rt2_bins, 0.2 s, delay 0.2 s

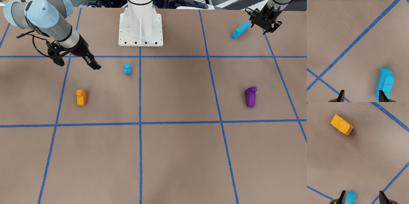R 343 -209 140, -14 23 -96, -85 -52 0, 69. L 136 634 140, -19 22 -96, -72 -70 -1, 70. Camera 824 9 781, -39 6 -92, 4 100 5

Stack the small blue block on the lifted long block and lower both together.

0 125 137 125 130 128 123 52 122 125 125 129 129 125 50
